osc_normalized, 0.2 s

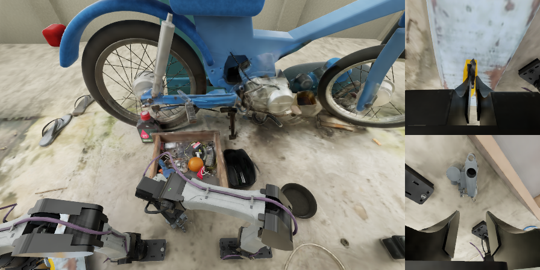R 107 52 153, 25 12 -96, 72 -69 10, 46. L -45 471 120, 9 5 -99, 60 -80 2, 7. Camera -91 -12 820, 64 -4 -76, -2 -100 3

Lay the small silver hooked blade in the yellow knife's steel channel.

[0.000, 0.000, 0.000, 0.000, 0.000, 0.000, -0.06, 0.000, 0.002, 0.050, 0.001, 0.000, 0.000, 0.72]
